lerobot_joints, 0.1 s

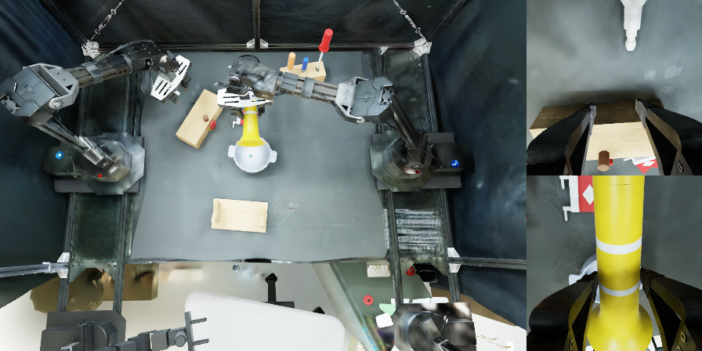R joints -16 37 -38 3 98 77, 115 19 147, -7 -12 -99, -2 -99 12, 39. L joints 46 1 33 -1 57 -102, 215 248 72, -2 0 -100, 85 -52 -2, 39. Camera -266 -8 1058, 21 -1 -98, -1 -100 1
{"right_j1.pos": -15.7, "right_j2.pos": 36.9, "right_j3.pos": -38.4, "right_j4.pos": 2.6, "right_j5.pos": 98.1, "right_j6.pos": 76.8, "right_grip.pos": 64, "left_j1.pos": 46.1, "left_j2.pos": 1.0, "left_j3.pos": 32.8, "left_j4.pos": -1.1, "left_j5.pos": 57.1, "left_j6.pos": -102.3, "left_grip.pos": 65}

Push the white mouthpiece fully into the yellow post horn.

{"right_j1.pos": -15.7, "right_j2.pos": 36.9, "right_j3.pos": -38.4, "right_j4.pos": 2.6, "right_j5.pos": 98.1, "right_j6.pos": 76.8, "right_grip.pos": 0, "left_j1.pos": 48.2, "left_j2.pos": 2.8, "left_j3.pos": 31.4, "left_j4.pos": 5.7, "left_j5.pos": 57.3, "left_j6.pos": -103.6, "left_grip.pos": 65}
